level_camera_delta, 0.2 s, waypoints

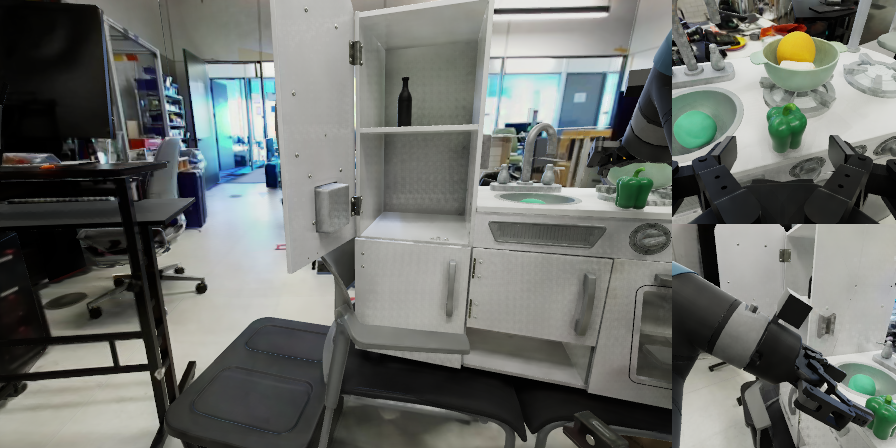R 493 62 536, 49 50 71, 82 0 -57, 80. Camera 133, -1 25 97, 100 2 0

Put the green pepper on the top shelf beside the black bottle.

R513508515500500500501
